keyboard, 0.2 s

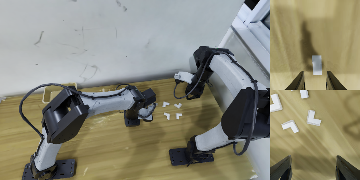R 307 590 373, 0 100 -2, 45 2 89, 56. L 21 703 266, -2 100 -1, 13 0 -99, 28. Camera 729, 5 84 54, 100 -6 0

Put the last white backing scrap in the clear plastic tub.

L> d1 f3
